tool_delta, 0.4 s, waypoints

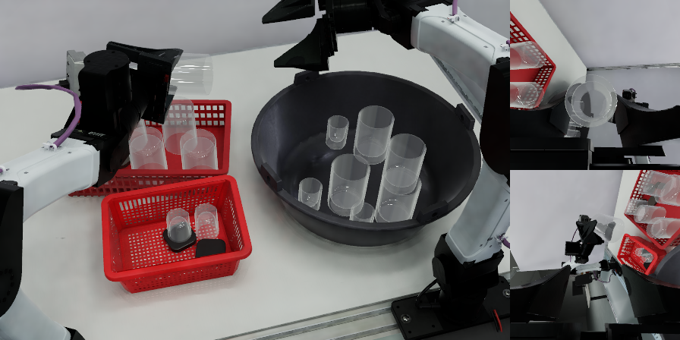R 33 560 811, -98 19 9, 20 96 17, 91. L -135 621 808, 15 15 98, 20 -97 12, 65. Camera 885, 0 72 69, 100 0 0

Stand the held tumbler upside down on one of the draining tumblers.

R507577458460489495499 L530509521502495536459
